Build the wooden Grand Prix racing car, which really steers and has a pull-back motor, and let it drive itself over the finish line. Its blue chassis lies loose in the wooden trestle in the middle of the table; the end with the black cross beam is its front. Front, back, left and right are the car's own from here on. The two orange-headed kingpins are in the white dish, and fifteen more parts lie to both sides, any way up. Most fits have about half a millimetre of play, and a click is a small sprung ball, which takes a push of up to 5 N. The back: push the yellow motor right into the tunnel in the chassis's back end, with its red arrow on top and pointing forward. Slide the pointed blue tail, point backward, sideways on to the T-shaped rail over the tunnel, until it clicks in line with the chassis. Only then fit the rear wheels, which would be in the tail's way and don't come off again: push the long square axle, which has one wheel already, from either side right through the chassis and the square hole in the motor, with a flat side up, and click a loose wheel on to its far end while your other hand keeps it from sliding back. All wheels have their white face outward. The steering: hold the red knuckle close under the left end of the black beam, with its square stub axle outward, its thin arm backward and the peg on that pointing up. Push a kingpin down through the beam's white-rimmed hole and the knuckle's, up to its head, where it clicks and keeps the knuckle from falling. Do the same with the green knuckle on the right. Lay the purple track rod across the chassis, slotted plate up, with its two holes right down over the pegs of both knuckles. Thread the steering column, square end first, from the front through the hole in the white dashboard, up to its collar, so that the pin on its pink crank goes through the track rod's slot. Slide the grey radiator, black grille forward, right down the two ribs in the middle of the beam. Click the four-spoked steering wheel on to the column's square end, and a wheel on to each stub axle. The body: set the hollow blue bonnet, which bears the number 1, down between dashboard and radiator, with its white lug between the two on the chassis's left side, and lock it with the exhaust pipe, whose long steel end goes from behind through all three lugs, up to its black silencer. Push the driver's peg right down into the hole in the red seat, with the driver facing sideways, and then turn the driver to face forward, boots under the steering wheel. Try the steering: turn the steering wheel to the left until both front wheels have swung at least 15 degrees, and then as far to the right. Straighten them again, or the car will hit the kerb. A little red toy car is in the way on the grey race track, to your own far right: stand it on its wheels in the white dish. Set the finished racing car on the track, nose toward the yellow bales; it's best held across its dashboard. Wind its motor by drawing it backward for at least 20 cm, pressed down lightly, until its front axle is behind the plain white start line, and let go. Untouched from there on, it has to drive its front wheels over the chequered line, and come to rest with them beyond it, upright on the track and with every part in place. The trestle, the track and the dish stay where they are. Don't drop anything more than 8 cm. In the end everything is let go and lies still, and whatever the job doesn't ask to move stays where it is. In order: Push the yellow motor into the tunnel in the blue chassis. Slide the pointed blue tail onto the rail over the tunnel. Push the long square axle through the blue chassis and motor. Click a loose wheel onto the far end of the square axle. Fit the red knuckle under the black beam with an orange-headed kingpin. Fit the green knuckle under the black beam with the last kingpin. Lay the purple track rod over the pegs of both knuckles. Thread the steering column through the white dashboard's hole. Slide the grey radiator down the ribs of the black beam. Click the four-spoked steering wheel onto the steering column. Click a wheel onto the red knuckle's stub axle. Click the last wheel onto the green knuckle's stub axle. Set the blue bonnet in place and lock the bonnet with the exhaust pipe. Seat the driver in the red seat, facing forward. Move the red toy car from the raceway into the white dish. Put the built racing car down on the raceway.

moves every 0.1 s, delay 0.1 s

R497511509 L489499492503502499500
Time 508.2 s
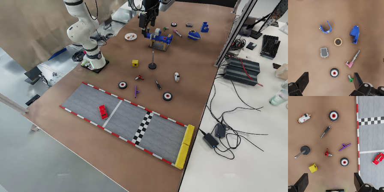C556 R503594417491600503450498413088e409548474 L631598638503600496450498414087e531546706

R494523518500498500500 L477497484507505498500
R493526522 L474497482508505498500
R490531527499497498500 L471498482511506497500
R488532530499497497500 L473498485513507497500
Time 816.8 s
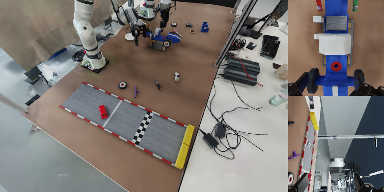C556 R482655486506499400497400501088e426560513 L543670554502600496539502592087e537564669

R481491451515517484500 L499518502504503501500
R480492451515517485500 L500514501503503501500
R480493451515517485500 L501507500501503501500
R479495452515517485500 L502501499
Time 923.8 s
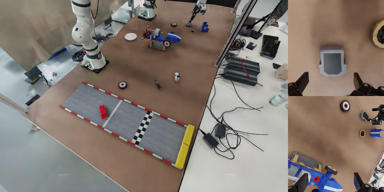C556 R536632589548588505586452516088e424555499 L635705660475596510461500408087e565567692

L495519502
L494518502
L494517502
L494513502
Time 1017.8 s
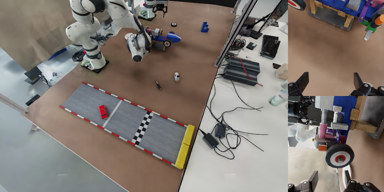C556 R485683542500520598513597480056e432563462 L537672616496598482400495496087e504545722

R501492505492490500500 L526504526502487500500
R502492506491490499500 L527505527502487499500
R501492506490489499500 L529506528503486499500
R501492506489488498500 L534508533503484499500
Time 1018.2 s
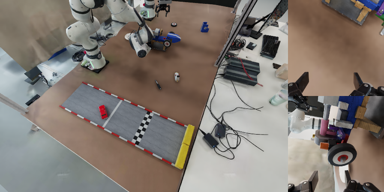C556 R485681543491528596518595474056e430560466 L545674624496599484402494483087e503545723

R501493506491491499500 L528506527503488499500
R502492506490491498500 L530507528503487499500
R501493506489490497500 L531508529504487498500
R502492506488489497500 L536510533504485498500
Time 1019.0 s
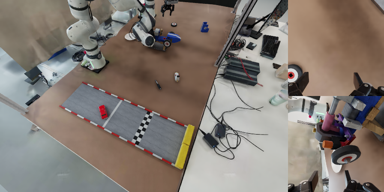C556 R486678545476546585532587462056e426555475 L560680639498599489409493459087e503545722

R502493506491493497500 L530512523503488498500
R502493506490493496500 L531515523503487498500
R502494505489492495500 L533517523504487498500
R502493506488491494500 L537521527504485498500
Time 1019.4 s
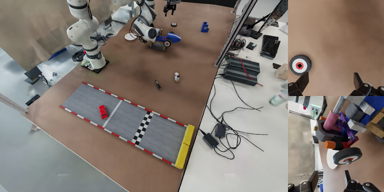C556 R487676546472555578540581457056e423553479 L567683648498600493415495447087e504545720

R502494506491494496500 L531517520503488498500
R502493507490494495500 L532520520503488498500
R502494506489493494500 L533522520503487498500
R503493506488492493500 L537525523503485498500
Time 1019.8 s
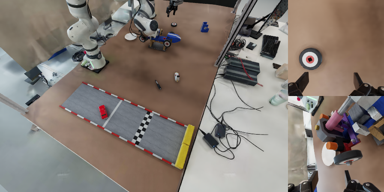C556 R487675547470564570549574453056e420551482 L575687655498600496423496437087e509544716

R502494506491494495500 L531520517502488498500
R503493507490494494500 L531525515502490499500
R503494506489494492500 L531529514502490499500
R503494506489494492500 L532531514502491498500
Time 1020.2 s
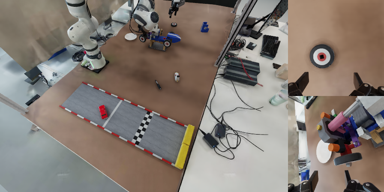C556 R488673548471573562558565450056e416550486 L581693663499600499431498428087e516544712

R504492509487492489500 L526535509501493499500
R504491510485491486500 L520538503501495499500
R505491511485490484500 L514529497
R505491512484490482500 L511520493
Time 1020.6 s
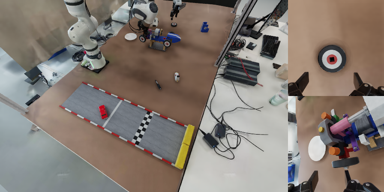C556 R491671551477584549570550449056e411548491 L585702667498600501435500424087e526545708

R504493511485490481500 L511510492
R503496510485490481500 L511504493
R502501508486490480500 L511502494498500497500
R502504508487490479500 L510502495498500497500
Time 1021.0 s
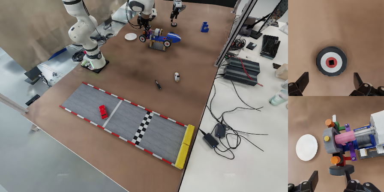C556 R494669555490593535584527453056e404547495 L586704666498600501436499424087e531547706

R501509507489491480500 L507502496
R500513505490491481500 L504502497
R498512502493494487500 L502502498
R497513499496497493500 L500501498
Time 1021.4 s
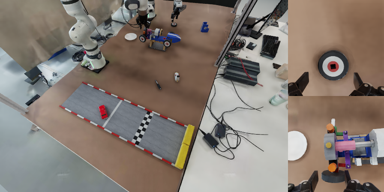C556 R495671558507596526592505460056e399546498 L588705665500600500436500423087e532547706

R498512498498499497500
R499512499
R499513501499500499500
R498515504
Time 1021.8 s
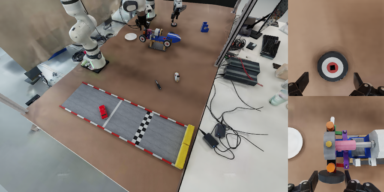C556 R495673557510596525592500461056e399546499 L588705665500600500436500424087e532547705

R498516505500500500500
R498514505
R498511504
R498508504
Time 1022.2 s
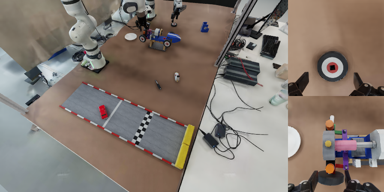C556 R496675558511596524593499462056e401547498 L588705665500600500436500424087e532547705

R497507504
R497506503
R497506503
R498505503
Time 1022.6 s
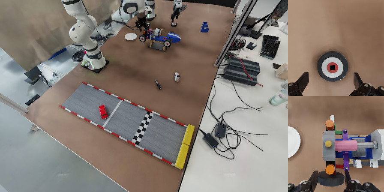C556 R495676558511596524592499462056e402547498 L588705665500600500436500424087e532547705

R499504502
R500502501
hold
hold
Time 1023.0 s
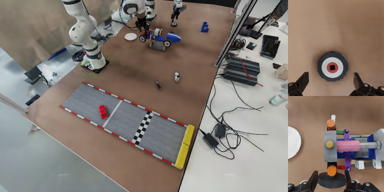C556 R495677559510596525592500461056e403547498 L588705665500600500436500424087e532547705

hold
hold
R501505500499499500486 L500506500500494500500
R502511501499499500486 L501513500500489500500
R502514502499499500489 L501520500500489500500
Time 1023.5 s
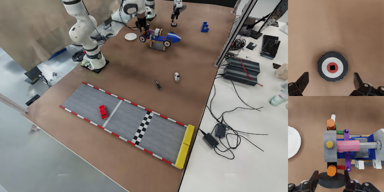C556 R495677559510597523593499462044e404547497 L588705665500600500439500421087e533547705

R501515503 L501526500500491501500
R501514504 L501528501500494501500
R501510503 L501524501501496501500
R501509503 L502521500501497501500
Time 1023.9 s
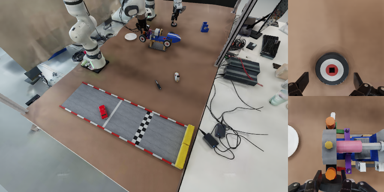C556 R495681559510597523593499463042e408548496 L588710665500600500445500416087e538549704

R501509502 L503518498
R501509502 L503517496
R501509502 L503516496
R501507501 L503516497
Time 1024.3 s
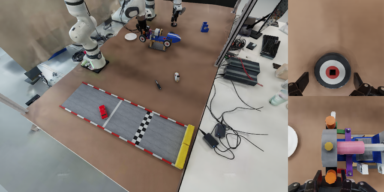C556 R495683560510597523593499463042e411549495 L588713665500600500447500415087e542550702

R501505500 L503516497
R501503499 L503514498
R502501499 L503511498
R501500500500500501460 L503509498
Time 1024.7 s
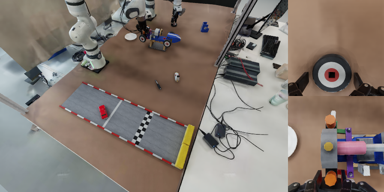C556 R495684560510597523593500462042e412549495 L588715665500600500447500415087e544551701

R501500501500500500460 L503508497
R500499502500500500460 L503507498
R500499502501500500470 L502507498
R501499501501500500477 L502506498
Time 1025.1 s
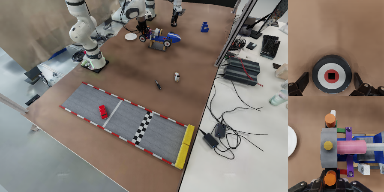C556 R495685560510597523593500462023e413549495 L588716665500600500447500415087e545552700

R501499501501500500477 L501505498
R501499501501500500477 L501503499
hold
hold
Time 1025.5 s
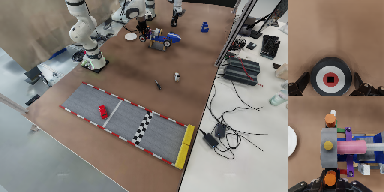C556 R495685560510597523593500462023e413549495 L588718665500600500447500415087e546553699

hold
hold
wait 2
L499498501500500500460
L499498501500500500460
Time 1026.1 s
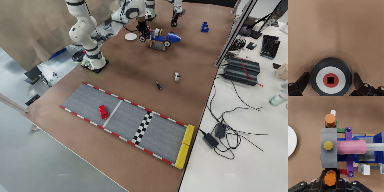C556 R495685560510597523593500462023e413549495 L589718665500600500447500415084e547553699

L499498501500500500460
L499498501500500500460
L499498501500500500460
L499498501500500500460
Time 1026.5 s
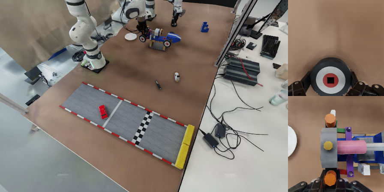C556 R495685560510597523593500462023e413549495 L589718665500600500447500415076e547553699

hold
hold
hold
hold
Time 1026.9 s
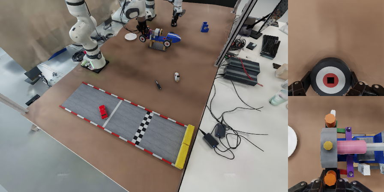C556 R495685560510597524593500462023e413549495 L589717665500600500447500415076e547553699

hold
L498500501
hold
hold
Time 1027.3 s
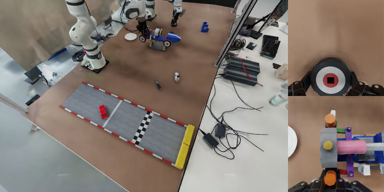C556 R495685560510597524593500462023e413549495 L589717665500600500447500415076e546553699

hold
hold
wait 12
L499483499499500501490
L498467498
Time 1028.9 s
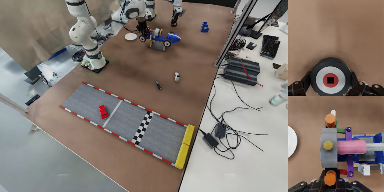C556 R495685560510597524593500462023e413549495 L588717664499600500447500415076e544552700

L487454490493500504490
L476447484487501507490
L465452479482501509490e432480519
L458459476480501511490e438485518
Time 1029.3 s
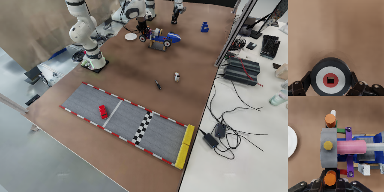C556 R495685560510597524593500462023e413549495 L585706660493599492449490415076e534548704

L465469481483502509490e454490514
L466474478482502508490
L467478476482501508490
L473484479485501507490
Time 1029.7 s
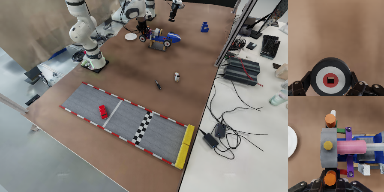C556 R495685560510597524593500462023e413549495 L574698653484595473451469418076e522545707

L471485478485501508490
L469484476483500509490
L475487479486500508490
L472486478484499508490
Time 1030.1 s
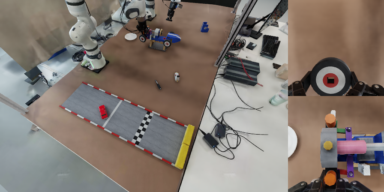C556 R495685560510597524593500462023e413549495 L566694646476588460455453424076e518545709

L470486475483499509490
L474488479485499508490
L472489478485499508490
L470488475483499509490
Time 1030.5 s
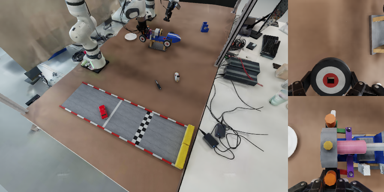C556 R495685560510597524593500462023e413549495 L557691640469579447460439432076e517544710

L475490479485499508490
L472491478485499508490
L470492475483499510490
L475495479486499508490
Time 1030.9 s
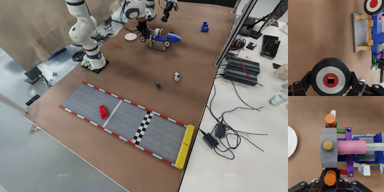C556 R495685560510597524593500462023e413549495 L549687632463566435466425443076e518545709

L473498477485499509490
L471499474484499510490
L475501478487499509490
L473502477486499510490
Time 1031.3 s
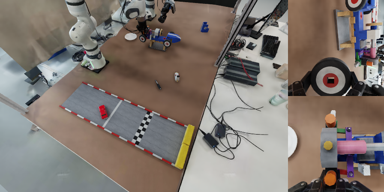C556 R495685560510597524593500462023e413549495 L540684625458552425473414456076e522545707

L471502474485499511490
L477503477487499509490
L474506475486498510490
L472507470485498511490
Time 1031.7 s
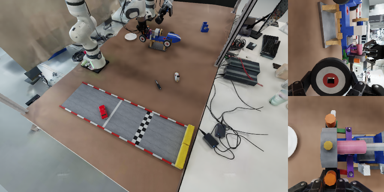C556 R495685560510597524593500462023e413549495 L532682619455536418482407469076e529547702

L477507473487499509490
L475511470487499510490
L473512467485499511490
L477513471488499509490
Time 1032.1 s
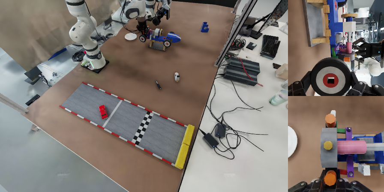C556 R495685560510597524593500462023e413549495 L524680612453518414491402484076e540552695

L478518471490499508490
L480521472492499507490
L481520473493499506490
L482520475494499505490
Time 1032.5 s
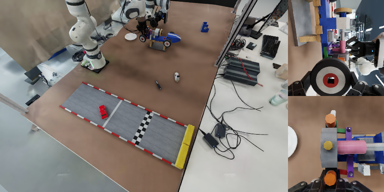C556 R495685560510597524593500462023e413549495 L518682605453506412497400495076e550559687

L486519480496499504490
L489519483498500503490
L492518486
L493517487
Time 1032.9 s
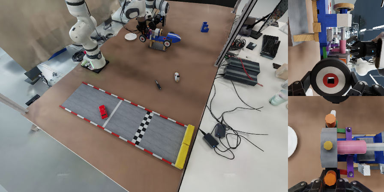C556 R495685560510597524593500462023e413549495 L515684600453501412500400499076e556566681

L493516489
L492516490
L492517490
L493517492
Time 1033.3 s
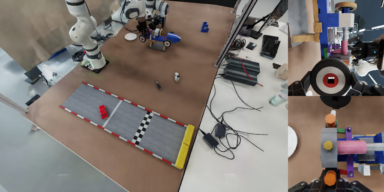C556 R495685560510597524593500462023e413549495 L514685597453500412501400500076e557568679

L495516494
L496514496
L496513497
L496512498
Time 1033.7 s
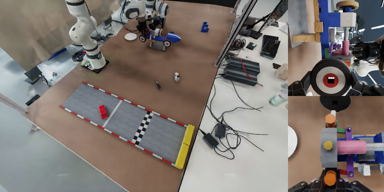C556 R495685560510597524593500462023e413549495 L513686596453499412501400500076e558569678

L496512498
L497512498
L498510499
L500508500
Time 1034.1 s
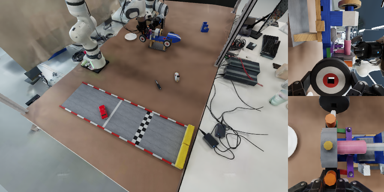C556 R495685560510597524593500462023e413549495 L512688596453500412502400500076e559571677

L502505501
L502502501
hold
hold
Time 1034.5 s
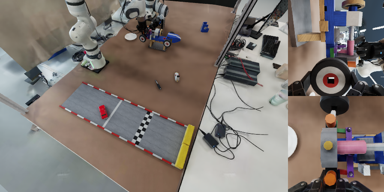C556 R495685560510597524593500462023e413549495 L512690596453501412501400499076e559572676

hold
L500498501
L500498501
L500498501
L500498501
L500498501
L500498501
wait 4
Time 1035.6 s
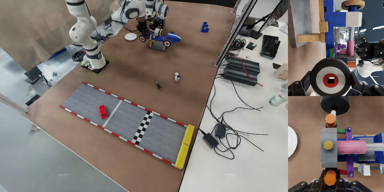C556 R495685560510597524593500462023e413549495 L513690596453501412500400499076e559571676

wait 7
L499499497498499501490
L497498495497499501490
L497498494497499501490
L496498493497499501490
L496498491497499501490
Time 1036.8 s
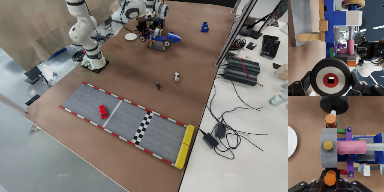C556 R495685560510597524593500462023e413549495 L512689596452501412501400498076e559571676

L497498491497499501490
L498498491497498501490
L499498491497498501490
L500498492497498501490
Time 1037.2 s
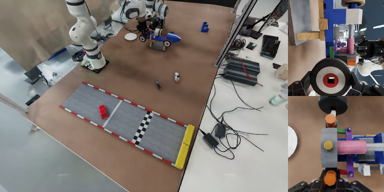C556 R495685560510597524593500463023e413549495 L511689596452501412501400499076e558571675

L500498492497498501490
L500498492497498501490
L500499492497498500490
L500501494
L500502497
L500503499
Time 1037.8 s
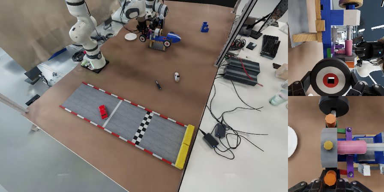C556 R495685560510597524593500463023e413549495 L511688594453499412501400501076e559572675

L500502500
hold
hold
L502499501
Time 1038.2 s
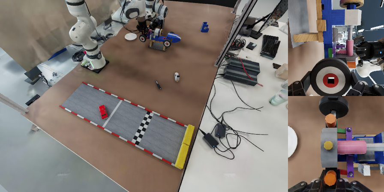C556 R495685560510597524593500463023e413549495 L511689594453498412501400501076e560573674

L502499501
L501499501
L501499501
L501499501
L501499501
L501499501
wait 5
L499499500
L499499499
L499499498501501500490
L498499497
L497499495
L495499492
L495500492
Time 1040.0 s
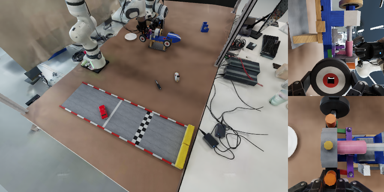C556 R495685560510597524593500463023e413549495 L511689593454498411501400502076e560573674

L496501492
L497502494
L497503495
L497503495
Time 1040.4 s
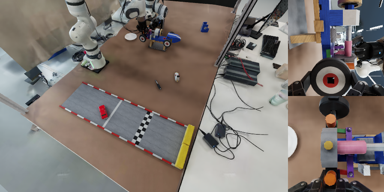C556 R495685560510597524593500463023e413549495 L511688592454498411501400502076e559573674

L497503495
L497503495
L497503496
L498501496
L499501498
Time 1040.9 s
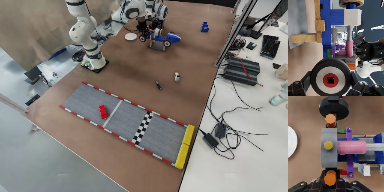C556 R495685560510597524593500463023e413549495 L510689591453499412501400501076e559573674

hold
hold
L501501502
L501500502
